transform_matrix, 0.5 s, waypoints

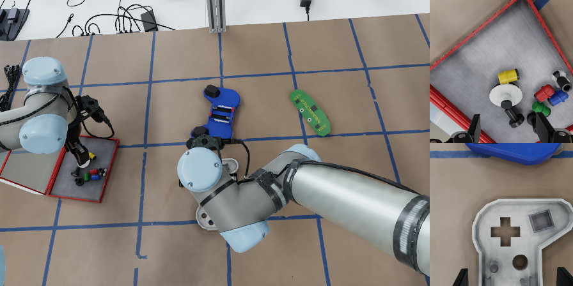R 407 36 48, 21 0 -98, 0 -100 0, 87. L 504 419 64, -19 23 -95, -73 -69 -2, 60. Camera 171 -12 823, 42 4 -91, -3 -100 -6
right matrix: 0.977 -0.003 0.214 0.407 -0.002 -1.000 -0.001 0.036 0.214 0.001 -0.977 0.048; gripper: 0.087
left matrix: 0.658 -0.727 -0.194 0.504 -0.691 -0.686 0.228 0.419 -0.298 -0.016 -0.954 0.064; gripper: 0.060

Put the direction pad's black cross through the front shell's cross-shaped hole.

left matrix: 0.702 -0.676 -0.227 0.505 -0.645 -0.737 0.200 0.420 -0.302 0.006 -0.953 0.037; gripper: 0.048
